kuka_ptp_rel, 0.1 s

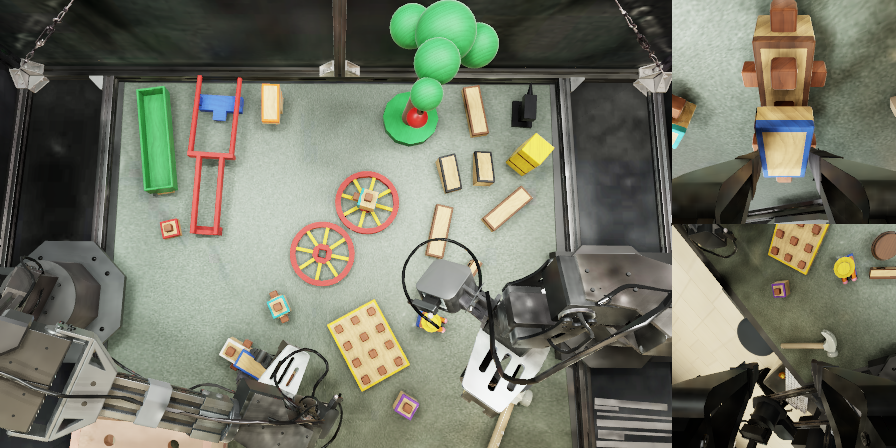R joints -3 -16 15 24 89 36, -79 -182 273, -43 5 -90, 72 -59 -38, 43. L joints -21 30 1 5 90 8, -101 141 59, 24 43 -87, -88 48 0, 31. Camera 14 -3 861, 15 1 -99, 1 -100 0

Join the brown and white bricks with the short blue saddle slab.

R: GRIP(43.1)
L: PTP_REL {A1 0.02, A2 0.15, A3 0.02, A4 0.00, A5 -0.16, A6 0.00}
L: GRIP(0.0)
